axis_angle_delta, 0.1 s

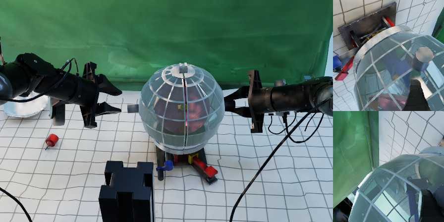R 478 -149 152, 46 72 -53, -69 -8 -71, 21. L 421 124 193, 48 -60 -65, 85 12 52, 35. Camera -228 -36 718, 76 5 -64, 6 -100 0

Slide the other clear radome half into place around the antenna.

right position: 0.0 0.4 0.3; rotation: -1.00 0.02 0.02 0.5; gripper: 0.0
left position: 0.0 0.0 0.0; gripper: 3.6
